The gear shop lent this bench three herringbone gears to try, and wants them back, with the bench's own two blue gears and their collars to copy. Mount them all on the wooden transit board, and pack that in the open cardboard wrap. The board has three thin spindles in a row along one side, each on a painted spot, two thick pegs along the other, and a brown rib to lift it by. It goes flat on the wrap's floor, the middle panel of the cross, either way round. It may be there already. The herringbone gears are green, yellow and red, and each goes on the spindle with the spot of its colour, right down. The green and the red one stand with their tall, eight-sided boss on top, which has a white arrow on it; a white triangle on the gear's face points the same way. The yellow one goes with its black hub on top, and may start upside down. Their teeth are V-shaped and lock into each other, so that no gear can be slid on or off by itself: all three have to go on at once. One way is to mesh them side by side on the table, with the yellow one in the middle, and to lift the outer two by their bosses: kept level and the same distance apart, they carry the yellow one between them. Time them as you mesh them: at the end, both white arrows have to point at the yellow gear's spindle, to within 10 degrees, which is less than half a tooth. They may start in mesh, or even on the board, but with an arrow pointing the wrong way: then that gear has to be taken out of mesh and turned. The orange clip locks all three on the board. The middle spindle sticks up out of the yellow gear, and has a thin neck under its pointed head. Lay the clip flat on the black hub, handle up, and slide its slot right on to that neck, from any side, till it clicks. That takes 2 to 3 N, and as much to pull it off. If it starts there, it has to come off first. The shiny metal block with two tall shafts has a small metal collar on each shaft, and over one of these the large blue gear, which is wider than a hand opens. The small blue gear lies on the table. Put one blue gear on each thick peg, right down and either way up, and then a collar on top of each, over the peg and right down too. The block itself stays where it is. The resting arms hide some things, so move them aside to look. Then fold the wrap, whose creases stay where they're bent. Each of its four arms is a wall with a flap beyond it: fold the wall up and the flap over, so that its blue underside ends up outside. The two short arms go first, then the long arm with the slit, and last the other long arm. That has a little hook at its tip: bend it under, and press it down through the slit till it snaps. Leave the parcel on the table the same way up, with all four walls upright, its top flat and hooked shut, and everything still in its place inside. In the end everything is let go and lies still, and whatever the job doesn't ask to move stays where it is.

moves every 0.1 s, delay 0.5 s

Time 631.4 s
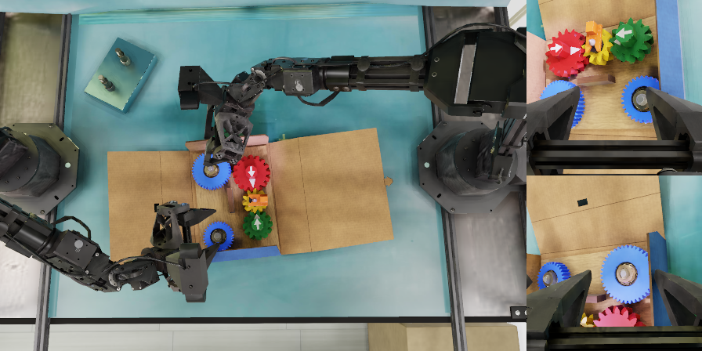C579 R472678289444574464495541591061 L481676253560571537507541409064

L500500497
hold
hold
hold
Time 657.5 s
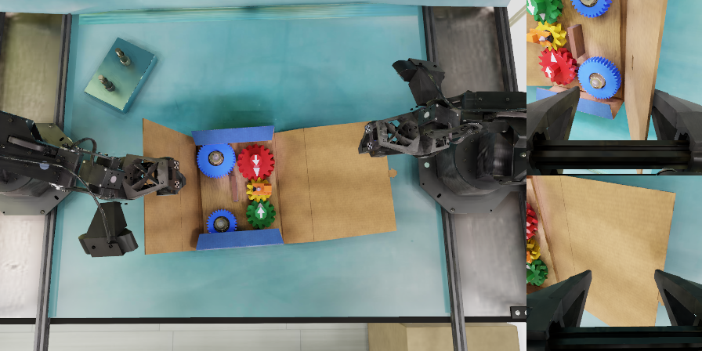C579 R555677292464593500593535505061 L461667269537593505407537497064

L519492503499499497500
L518493502499499497500
L519494502499500497500
L519495502499499497500
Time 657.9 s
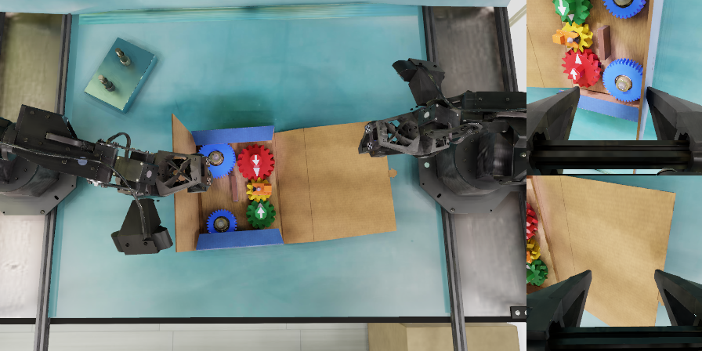C579 R555677292464593500593535505061 L473665270537593505407537497064

L514493502499499497500
L512493502499499496500
L512493502499499496500
L513493502499500496500
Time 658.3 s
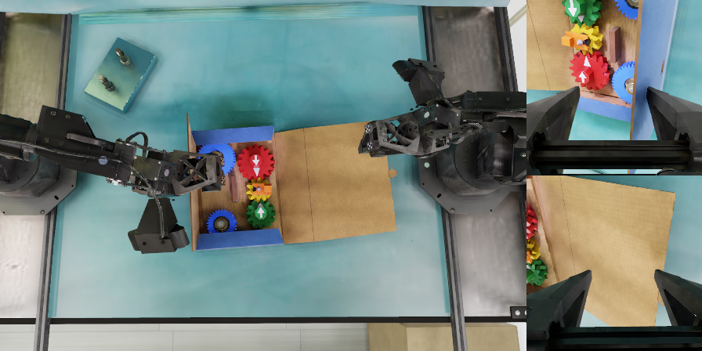C579 R555677292464593500593535505061 L478666271536593505407536497064

L512493502499500497500
L512493502500499497500
L511492502500499497500
L509491502499499496500
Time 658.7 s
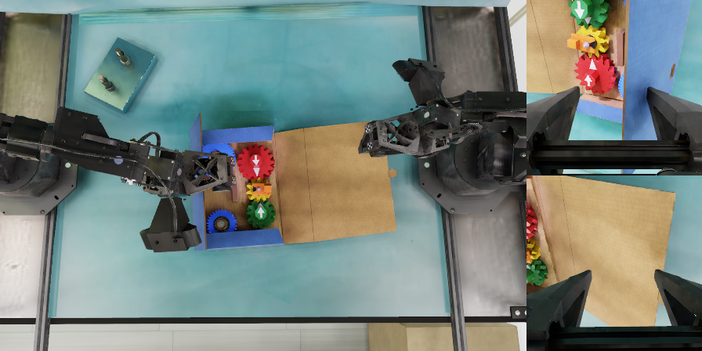C579 R555677292464593500593535505061 L481668271536593505407536497064

L507489502499499496500
L506489502499499496500
L505489502499499497500
L505488501499499497500
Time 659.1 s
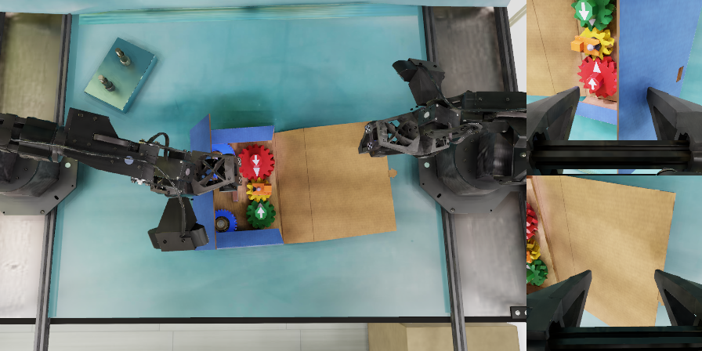C579 R555677292464593500593535505061 L484669271536593505407536497064

L505488502500499497500
L504490501
L502492501
L501494500
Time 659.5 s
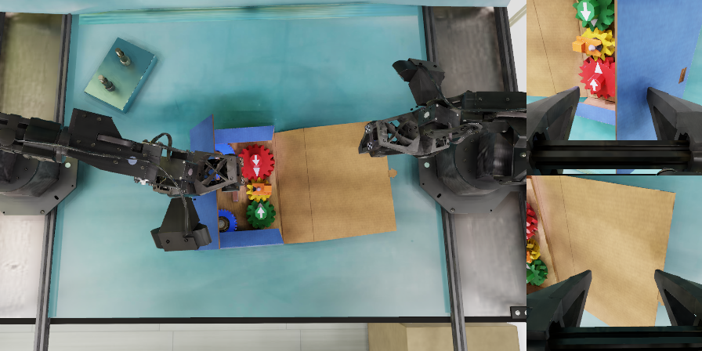C579 R555677292465594500593535505061 L485670271536593505407536497064

L500495500
L500497500
L500498500
hold
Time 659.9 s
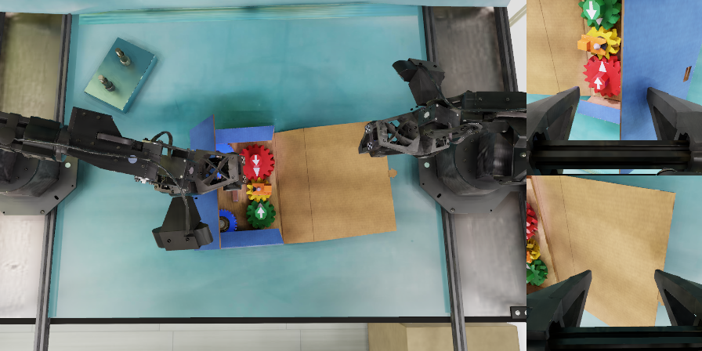C579 R555677292465594500593535505061 L486669271537593505407538497064

hold
hold
hold
L507505500
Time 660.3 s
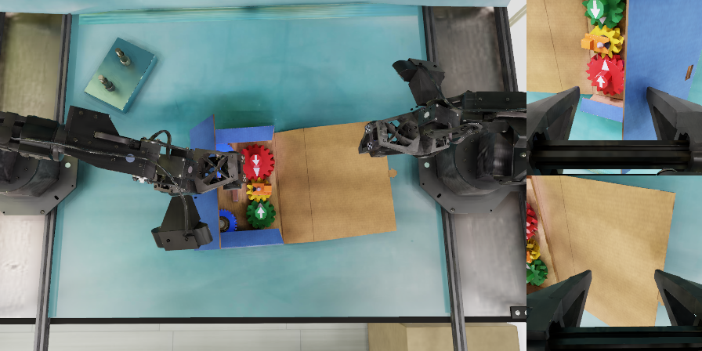C579 R555677292465594500593535505061 L486667272538592505408539496064

L514510501
L518517501
L519522501
L516525501
L514525501
L509519501
L506519501
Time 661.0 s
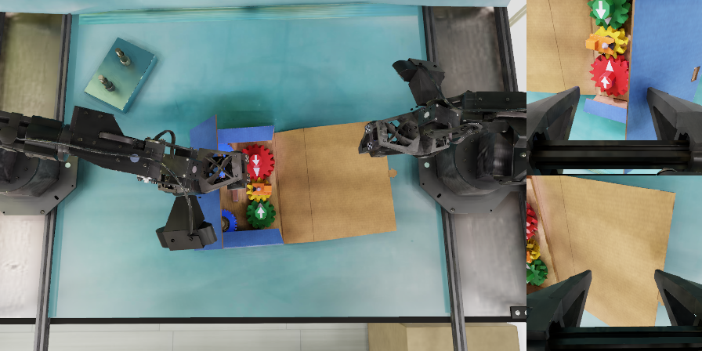C579 R555677292465594500593535505061 L489668272539592505408539496064

L505518500
L504517500
L502516500
L501515501
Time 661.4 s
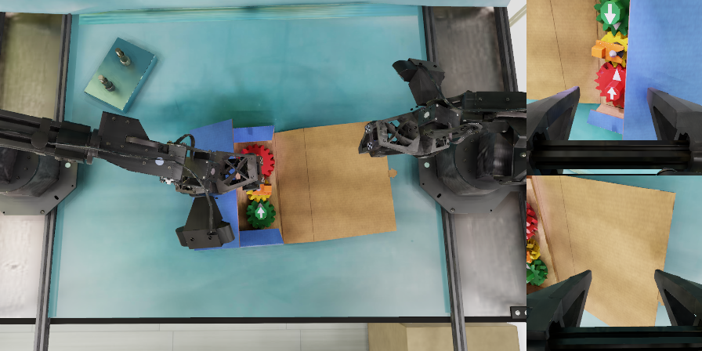C579 R555677292465594500593535505061 L494674272539592505408539495064

L500516501
L500516500
L498518501
L498518501
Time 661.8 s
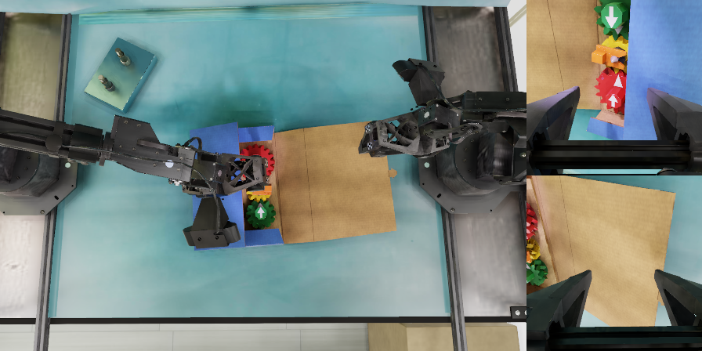C579 R555677292465594500593535505061 L496678272540592505408540495064

L496516501
L496514501
L495512501
L495512501
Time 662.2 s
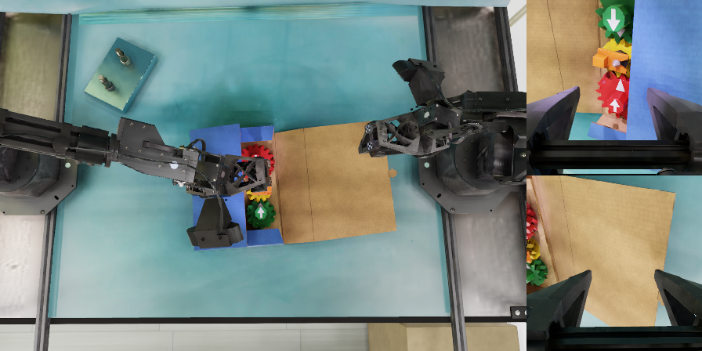C579 R555677292465594500593535505061 L497680272540591505409541496064

L495511500
L495511501
L495510501
L497506501
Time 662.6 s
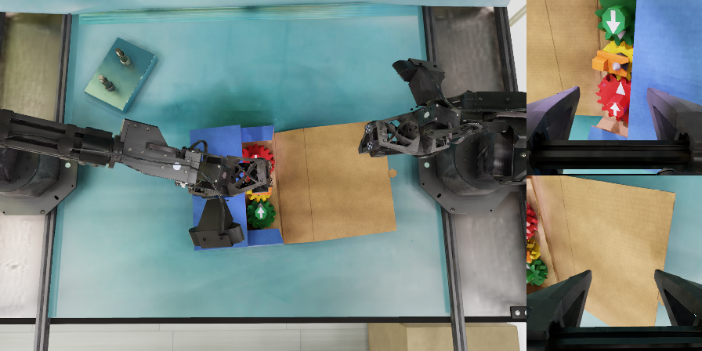C579 R555677292465593500593535505061 L498681272541591505409541496064

L498503501
L498502501
hold
hold
hold
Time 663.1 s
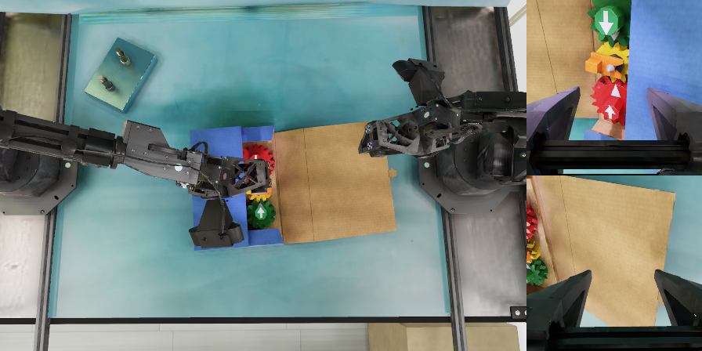C579 R555677292465593500593535505061 L497683272539592505408539496064

hold
R501510500 L500495500
R503519501 L500493500
R505527501 L500489500
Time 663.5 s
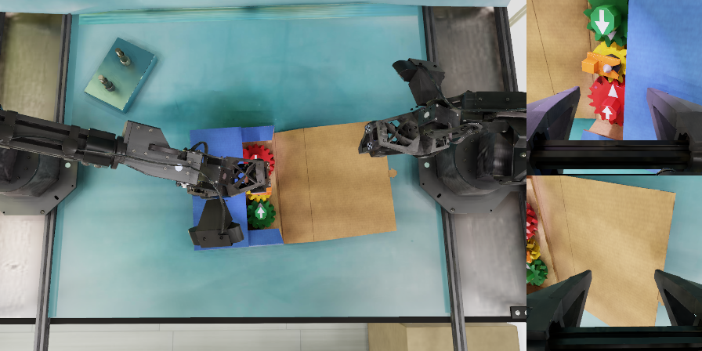C579 R555677292465593500593535505061 L496684272539592505408539496064

R506530501 L501486499
R501524501 L499475498499499497500
R496518501500500499500 L497465496499499496500
R494505500 L486466491498497493500
R494495499 L474475486497495492500
R491486499 L466483481497496492500
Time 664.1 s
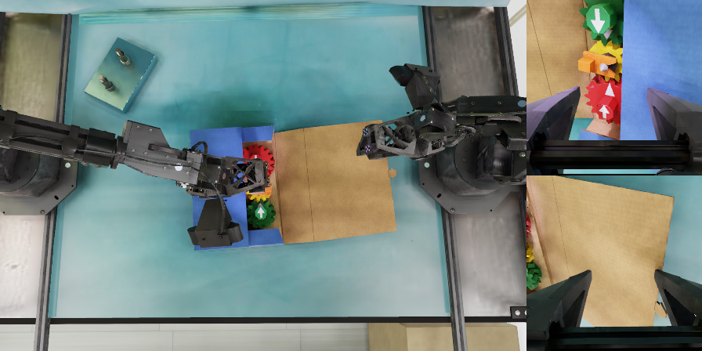C579 R555683292464593500593536506061 L495684272537593505407537496063

R492488499 L475488483498498494500
R492486499 L474489485498498494500
R491483498 L470489485498496494500
R490480498 L464488483497496493500
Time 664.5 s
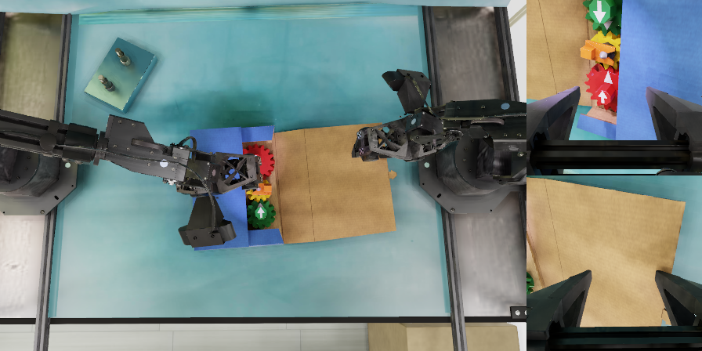C579 R554688293465594501593535506061 L491678272539592506408539492063

R492484498 L473490484498498494500
R491484499 L473491486498498494500
R489482499 L469492486498497494500
R487480499 L464491483497497494500
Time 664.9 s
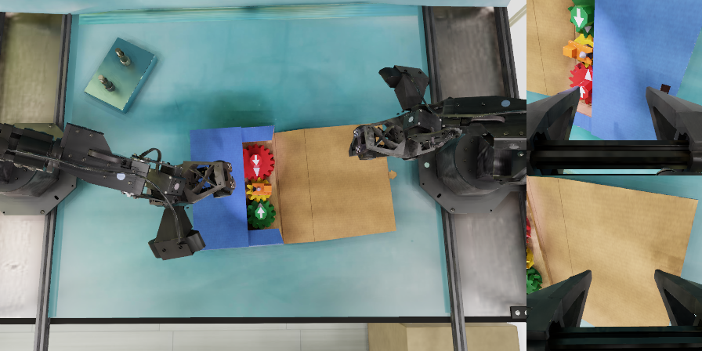C579 R552684293465594501594535506061 L482675269543590506411543487063

R490485499 L473492485498498495500
R490485499 L473494487498498495500
R488484498 L468494487498497495500
R485482498 L463493484498497494500
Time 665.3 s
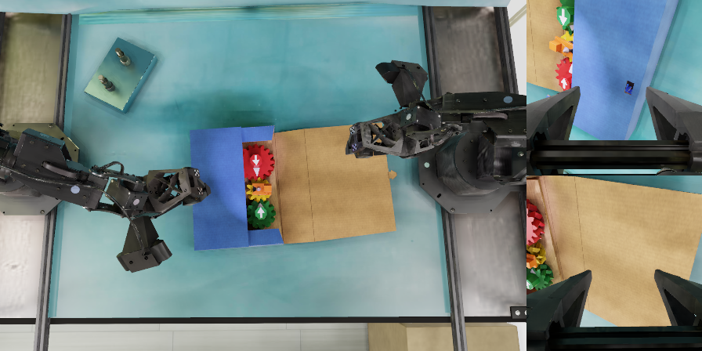C579 R549678292465594501594535506061 L470672264548587507415549479063

R488485498 L472495486499499496500
R486485499 L473495487499499496500
R482484498 L469495489498496495500
R479483498 L465495485498497495500
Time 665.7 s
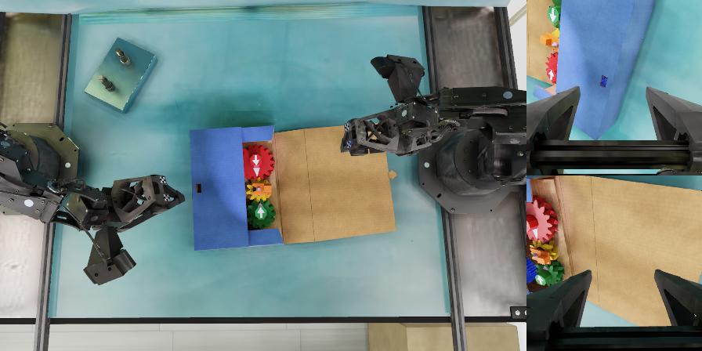C579 R545673292465594501594535506061 L459670260553584507420553472063

R472481497 L470495486499499495500
R466479497 L474496489500499496500
R476484497 L485497493
R474485498 L494499496
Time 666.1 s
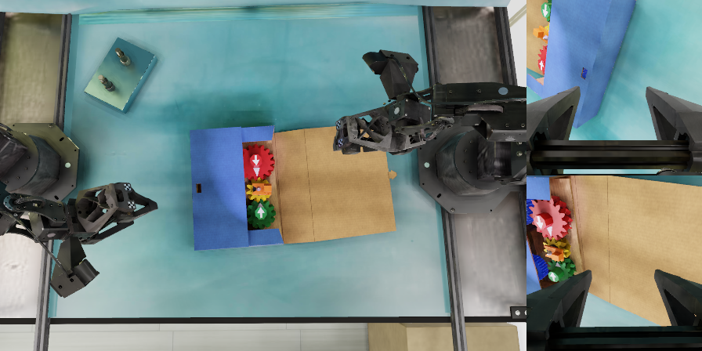C579 R541669292466594501594534506061 L448668256558581507425556466063

R468485498
R475488498
R473486497 L502499499
R468485497 L501500498
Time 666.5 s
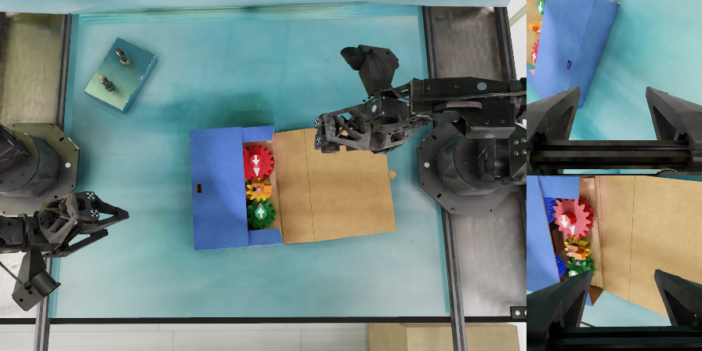C579 R531664291466594501594534506061 L437666251561579506429559461063

R476487497
R473487497
R467487497
R475488497 L500499498
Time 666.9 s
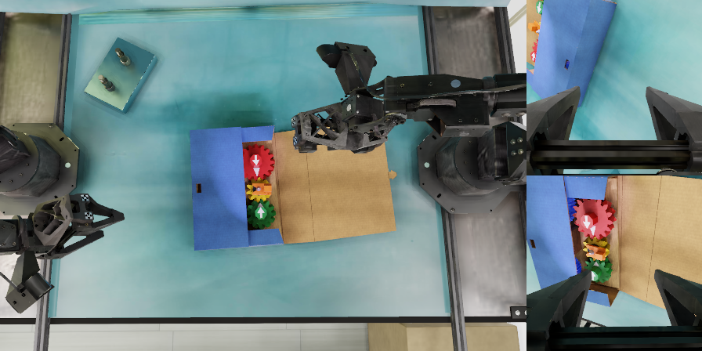C579 R522661290466594501594534506061 L436666251562578507429559462063

R477489497
R475489497
R481490498
R491490498
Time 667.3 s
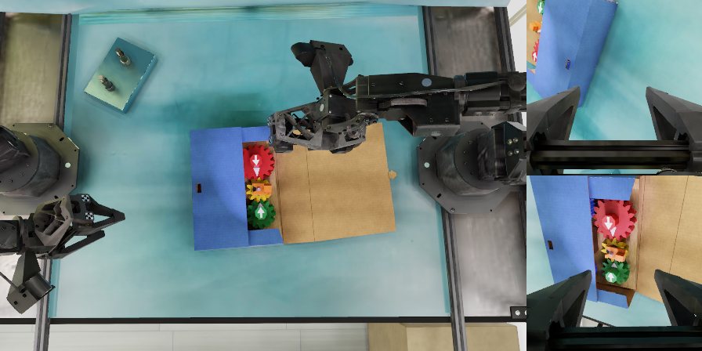C579 R512659290467594501594533506061 L436666251562578507429560462063

R506490497500500498500
R515488495500500495500
R516490492501500490500
R514491489501500486500
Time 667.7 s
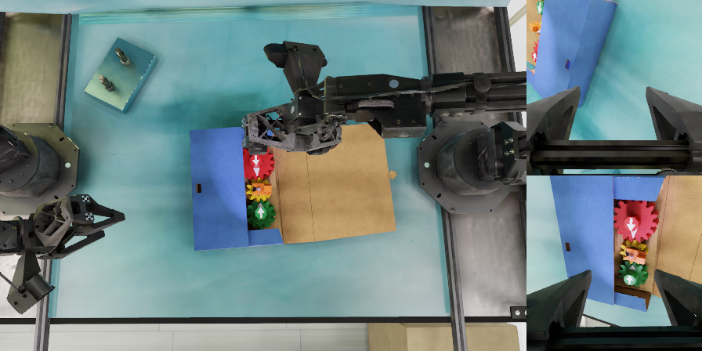C579 R503659289467594501594533506061 L436666251562578507429560462063

R511492488502500484500
R510495488502500482500
R507493492501500489500
R506492493501500491500
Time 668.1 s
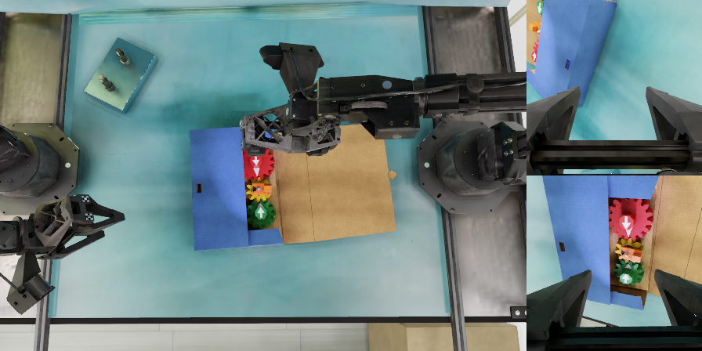C579 R505659288473596501596527506061 L436666251562578507429560462063

R506492494501501491500
R506493493501501490500
R506493492501500490500
R506493493501500490500
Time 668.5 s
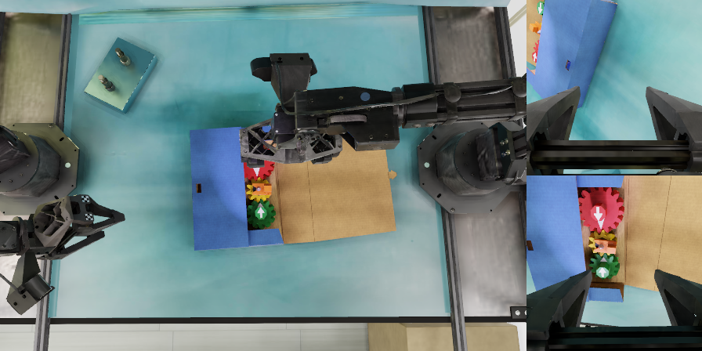C579 R509660284494600503600506507061 L436666251562578507429560462063

R507493493501501490500
R505492495501501493500
R504491497
R502491498
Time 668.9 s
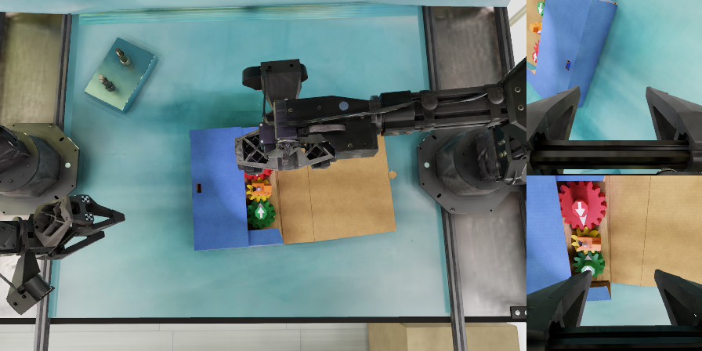C579 R511660282508600504599491507061 L436666251562578507429560462063

R502491499
R501491499
R501491500
R501491499
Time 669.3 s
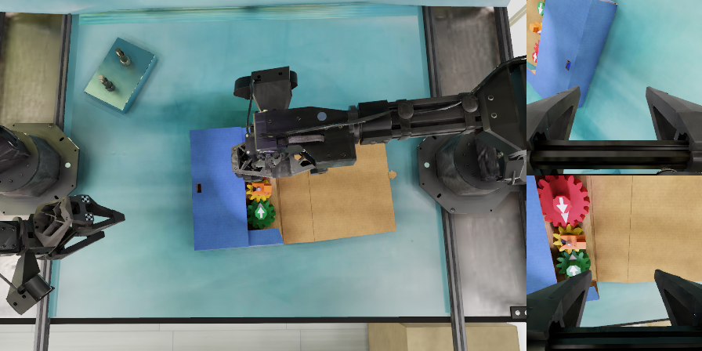C579 R513661281521598505598479507061 L437666251562578507429560462063

R501492500
R501494500
R501496500
hold
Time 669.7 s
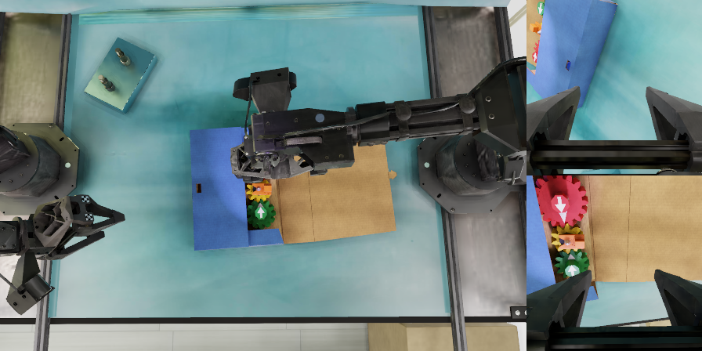C579 R513661280522598505597478507061 L437666251562578507429560462063

hold
hold
hold
R510505503500500504500
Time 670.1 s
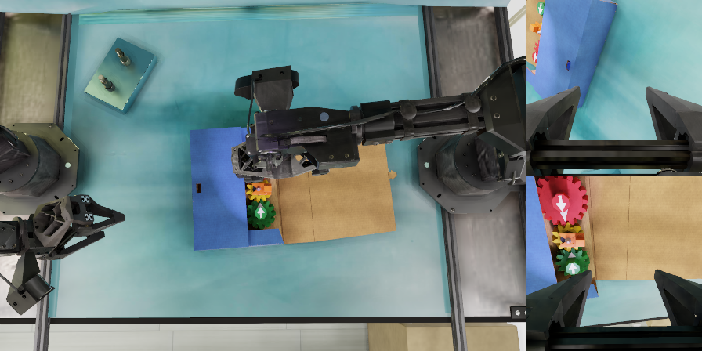C579 R514659280520598505598479506061 L437666251562578507429560462063

R519509505499500507500
R529515508499500510500
R535520510499500511500
R534521512499500510500
R534522512499500510500
R536524512499500510500
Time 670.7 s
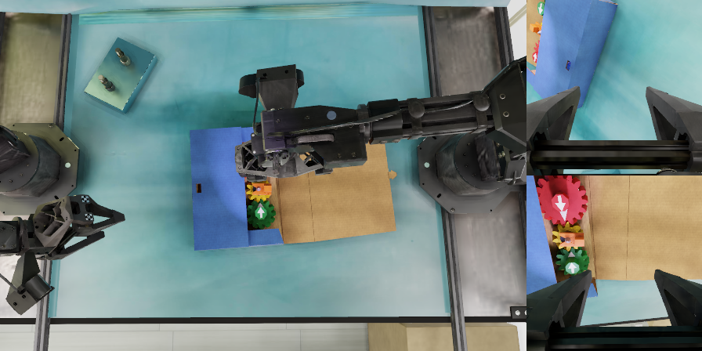C579 R515659280517598505598483506061 L437666251562578507429560462063

R537525512499500510500
R537525511499500510500
R538526511499500510500
R538526511499500510500
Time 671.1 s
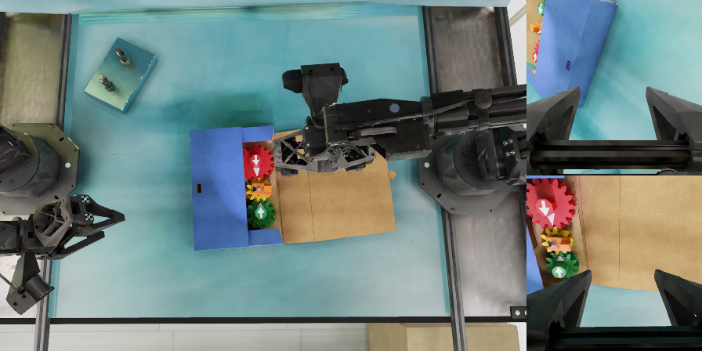C579 R526663283502600504600498507061 L437666251562578507429560462063

R537526511499500510500
R537527511499500510500
R535526510499501509500
R529528509499501506500
